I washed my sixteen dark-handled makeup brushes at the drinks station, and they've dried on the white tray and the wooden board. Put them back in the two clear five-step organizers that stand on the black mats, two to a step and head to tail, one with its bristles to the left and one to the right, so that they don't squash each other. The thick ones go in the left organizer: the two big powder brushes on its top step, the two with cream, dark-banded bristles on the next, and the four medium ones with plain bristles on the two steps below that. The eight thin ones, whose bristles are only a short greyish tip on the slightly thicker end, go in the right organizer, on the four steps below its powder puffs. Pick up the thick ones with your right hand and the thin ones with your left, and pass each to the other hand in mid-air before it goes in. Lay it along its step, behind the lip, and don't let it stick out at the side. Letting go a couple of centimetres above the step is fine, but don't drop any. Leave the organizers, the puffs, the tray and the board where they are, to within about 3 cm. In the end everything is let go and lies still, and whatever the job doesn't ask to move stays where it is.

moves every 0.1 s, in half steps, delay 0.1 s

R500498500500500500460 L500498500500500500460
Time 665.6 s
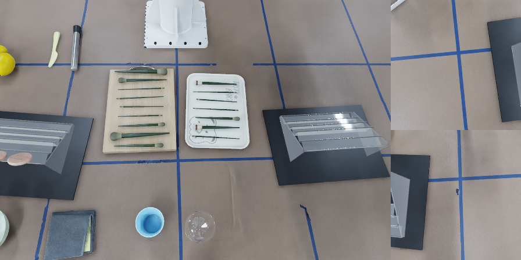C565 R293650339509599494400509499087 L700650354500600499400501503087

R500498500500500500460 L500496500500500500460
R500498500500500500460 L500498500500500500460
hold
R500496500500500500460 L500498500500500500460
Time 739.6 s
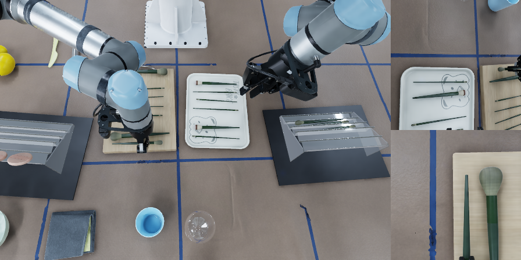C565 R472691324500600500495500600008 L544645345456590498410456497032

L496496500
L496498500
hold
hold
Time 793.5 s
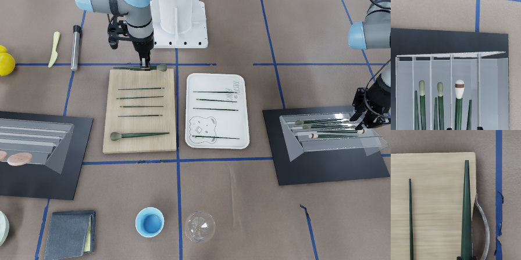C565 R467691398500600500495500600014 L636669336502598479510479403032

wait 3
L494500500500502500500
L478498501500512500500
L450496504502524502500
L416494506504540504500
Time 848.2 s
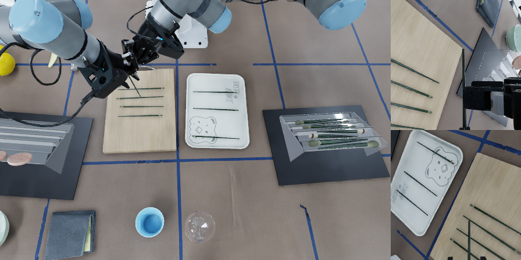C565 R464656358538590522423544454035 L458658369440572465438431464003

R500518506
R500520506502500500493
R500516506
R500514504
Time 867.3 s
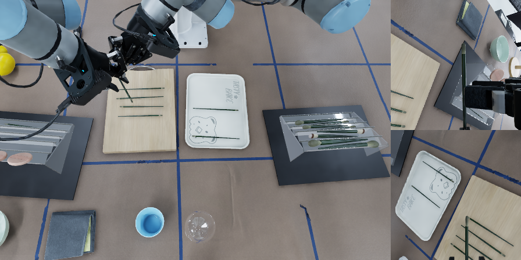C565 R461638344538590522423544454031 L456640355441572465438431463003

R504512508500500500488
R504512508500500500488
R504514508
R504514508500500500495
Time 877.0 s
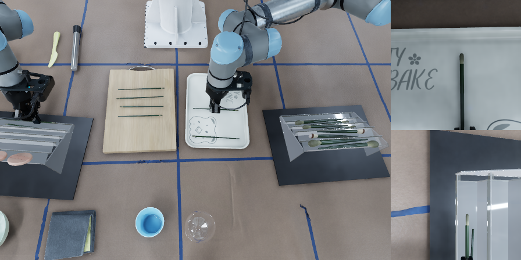C565 R381695342498597474495474404004 L528699362500600500499500400015

R504504500500500498514 L502508504
R504502500500500498505 L500506504
R504502500500500498505 L500504504500500500485
R502502502500500500505 L500504504500500500485
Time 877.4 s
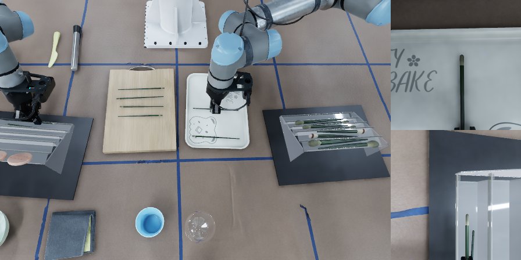C565 R382696342499597474495474404006 L529700362500600500499500400015

R502494502 L500504502500500500485
R500488502
R498482502 L500502500502500500492
R498480502
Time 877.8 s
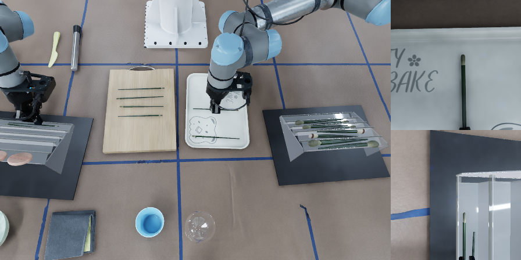C565 R382696342499597474495474404009 L529700363500600500499500400003

R496474502 L500490500
R496468502 L500478500
R496464504 L500468500
R496460504 L500460500
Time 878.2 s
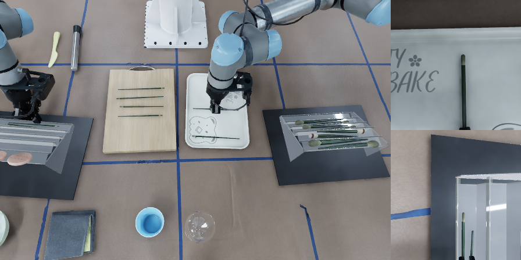C565 R382693342499597474495474404009 L529700363500600500499500400003

R496464504500500500523 L500462498
R496470504500500500523 L500468498
R496480502500500500523 L502478496
R496486500500500500523 L502486496
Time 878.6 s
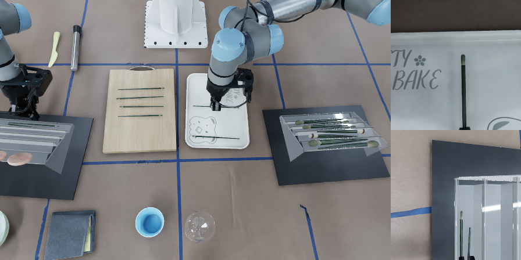C565 R382689343499597474495474404013 L529696363500600501499501400003

R496492500500500500514 L502490496
R496494500 L502494496
R496496500 L502494498
R496496500 L500496498
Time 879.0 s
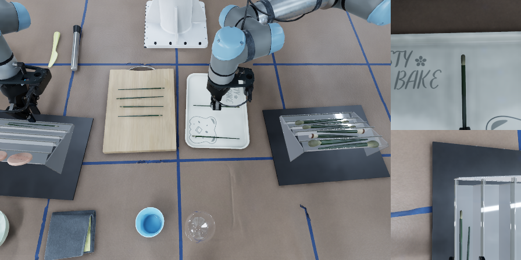C565 R382688343499597474495474403032 L529695363500600501499501400003

hold
hold
hold
hold
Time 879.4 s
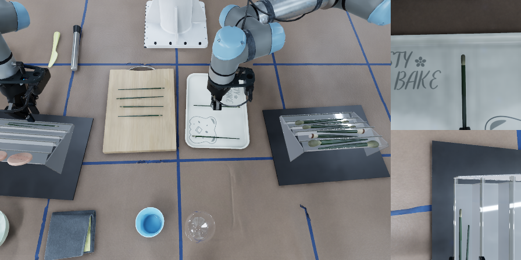C565 R382688343499597474495474404032 L529694363500600500499500400003

hold
R508502498502502498500
R528500497504508494500
R560498497511520487500
R598494495517534479500
R636486495525546471500
R672472495534558464500
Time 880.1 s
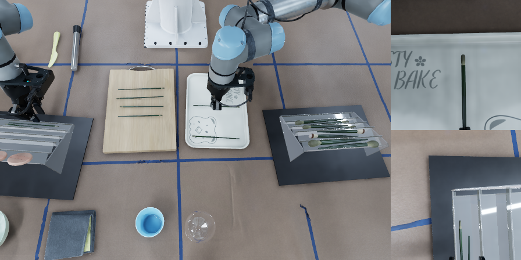C565 R388687343502598478487478403032 L529694363500600500499500400003

R700456496540568460500
R722436497546574460500
R736416502552578461500
R740398504558578465500
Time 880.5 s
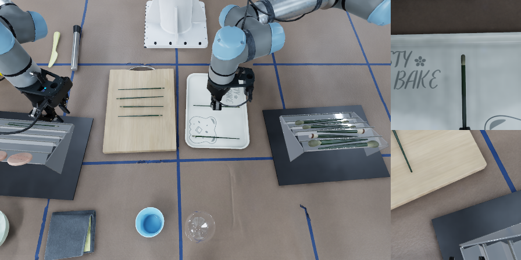C565 R411683342514599491460498409032 L529694363500600500499500400003

R684416505545560474500
R678406507547558476500
R670396510547554480500
R670388512549554482500
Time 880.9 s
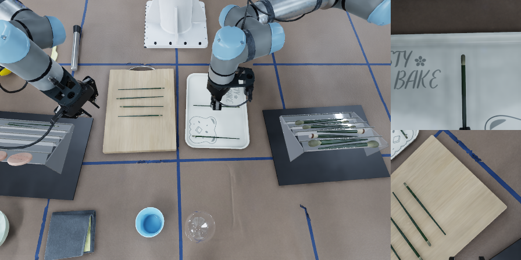C565 R435672343526596506437522426032 L529694363500600500499500400003

R662384514549550486500
R638396513543542488500
R604418511532532492500
R568444507520520495500
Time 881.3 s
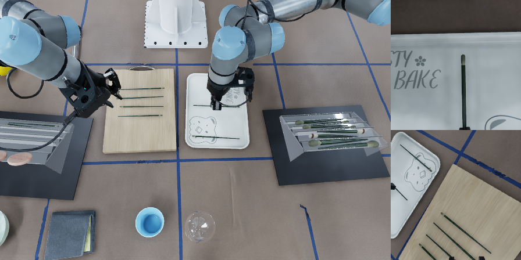C565 R454659345535592518426539446032 L529694363500600500499500400003

R540468504512512499500
R520482501506506498500
R510492500
R504496498
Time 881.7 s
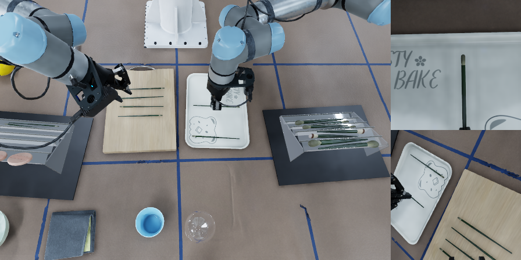C565 R461654345538590522423544454032 L529694363500600500499500400003

hold
hold
hold
L490498498498504502497
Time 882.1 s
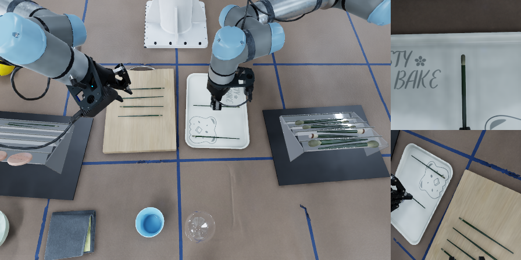C565 R461654345538590522423544454032 L529694363500600500499500400003

L462492490492516508497
L417480482483536517497
L363464475473558527497
L313446469462576534497
L271422469450592542497
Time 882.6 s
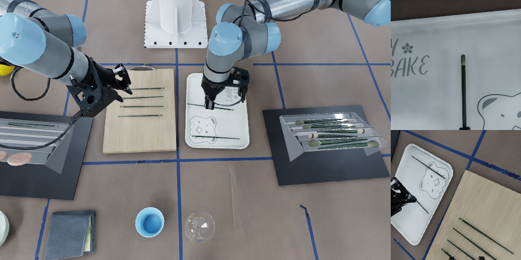C565 R461653345538590522423544454032 L520692361494600495487494401003

L243400473440600545497
L297414482450578536497
L290398488444578535497
L294384496440574535497
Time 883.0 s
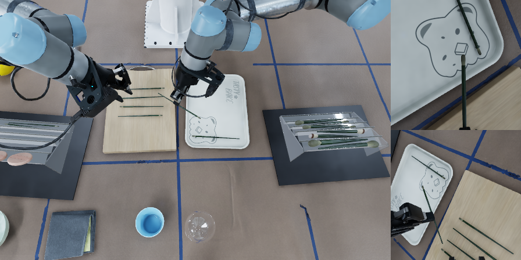C565 R461653345538590522423544454032 L493683357473594480455469416003

L290368500436574537497
L299362506436568535497
L329372508442556531497
L371398510455542524497
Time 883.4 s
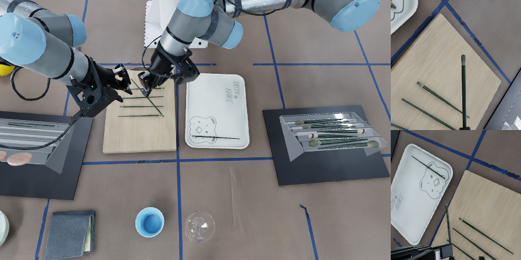C565 R461654345538590522423544454032 L469668357452582469440444444003

L418430508469526514497
L452458506482514509497
L474478503490508505497
L486488501496504502497
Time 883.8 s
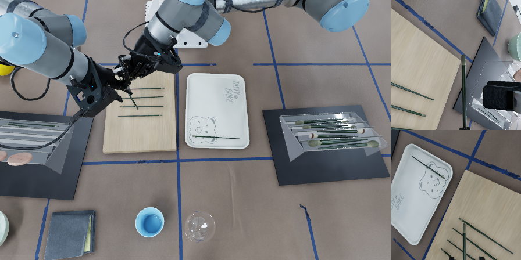C565 R461654345538590522423544454032 L457659358441573465438432462003

L492494500
L496496500
hold
hold
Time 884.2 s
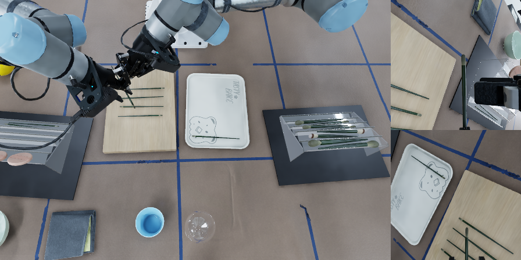C565 R461654345538590522423544454032 L456658358440572465438431463003

hold
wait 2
R502508506500500500488
R503516510500500500488
R503518510500500500488
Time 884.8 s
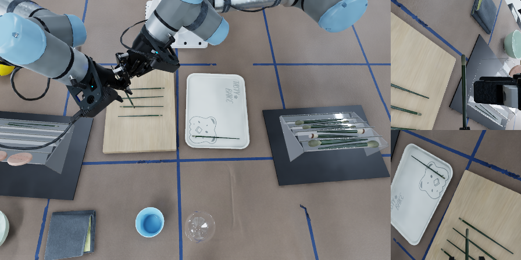C565 R461654345538590522423544454032 L456658358440572465438431463003

R503522512
R503524512500500502495
R503524512
R502520510
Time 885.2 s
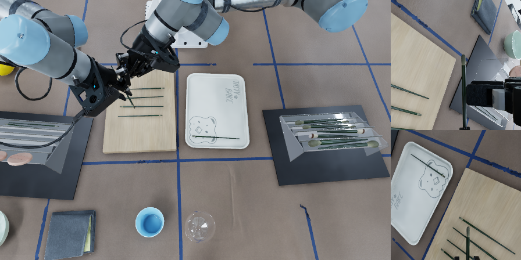C565 R461656347538590522423544454020 L456658358440572465438431463003

R502518508
R502514506
R502512504500500500480
R500508502500500500480
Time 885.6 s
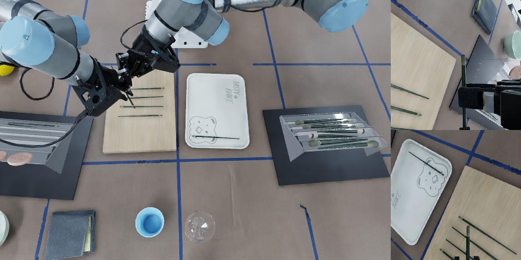C565 R462658348538590522423544454020 L456658358440572465438431463003

R500506500500500500480
R500504500
R500504500500500500489 L498500502500500500519
L498500502500500502519
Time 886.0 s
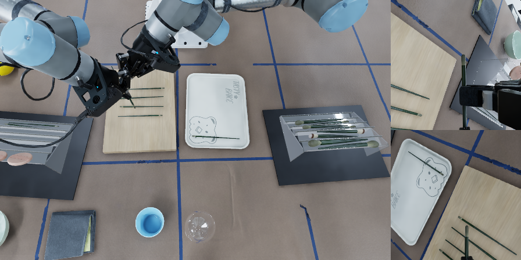C565 R462658348538590522423544454004 L456658358441572465438431463003

L498498502500500502519
L498498502500500502519
R498494500 L504492504500500500512
R494486498 L512488509
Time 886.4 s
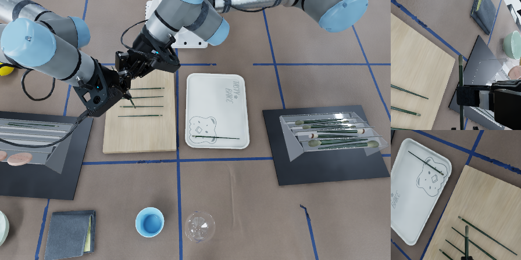C565 R462659348538590522423544454004 L456657358440572465438430463022

R490476496 L517482511
R488464493 L521478513
R488468491 L517482511
R492474494 L514488507
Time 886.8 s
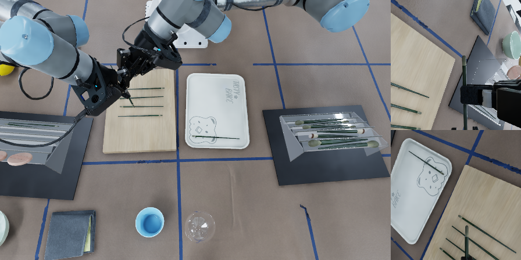C565 R461657348538590523423544454004 L457655359440572465438430463021

R494484496 L508494504
R496488496 L506498502
R498492496
R498494496
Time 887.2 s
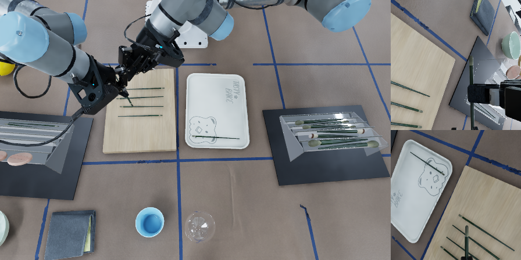C565 R460655347538590523423544454004 L458654360440572465438430463021

R498494498
R500496498
hold
hold
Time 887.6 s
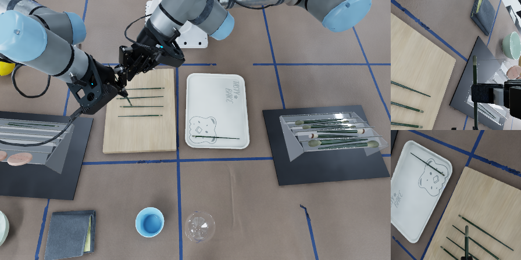C565 R460654347538590522423544454004 L459654360440572465438431463021

hold
R496508500
R480524495492494502496
R456550490482488505496
R427582482468480508496
R397608479455470514496
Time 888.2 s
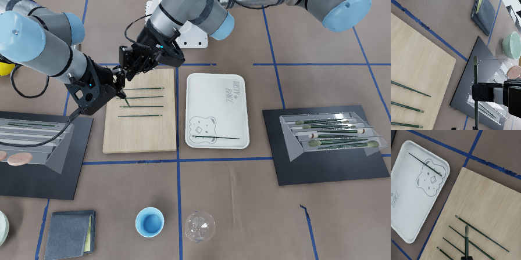C565 R458656346537591520423542451004 L459654360440572465438431463021

R367624473445460517496
R341634468435452525496
R320632465428446530496
R302622464424440536496
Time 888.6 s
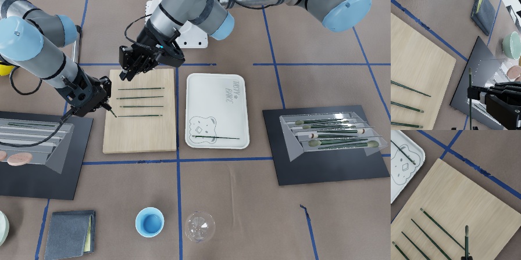C565 R443671343528596504430524433004 L459654360440572465438431463021

R290604463424436540496
R283582465424434546496
R285558469425434550496
R293534474429438553496
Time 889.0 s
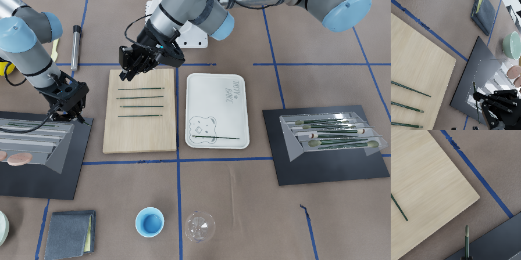C565 R418684338515597479449489415004 L459654360440572465438431463021

R307510478435442553496
R325492483443448551496
R350480487452456546496
R378476492460464540496
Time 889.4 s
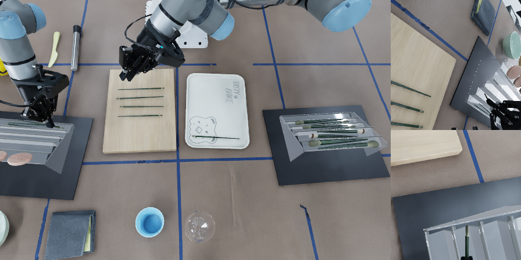C565 R395687335503589454476456413004 L459654360440572465438431463021

R412478496471474529496
R444486497481484519496
R468492500489490511496
R484496501496494506496
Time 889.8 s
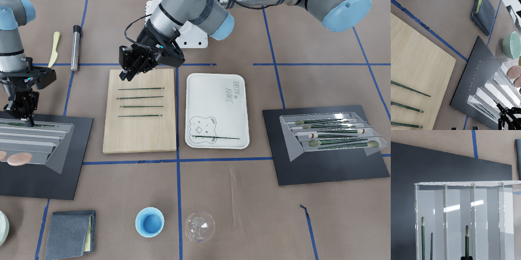C565 R383684334498582443493443418004 L459654360440572465438431463021

R494500502
hold
hold
hold
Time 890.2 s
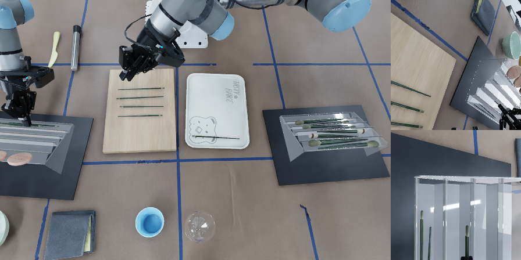C565 R381684334497581441496441419004 L459654360440572465438431463021

L510514493504496496500
L544550470517484489500
L593600443537466476500
L657650412556442463500
L642632423550448466500
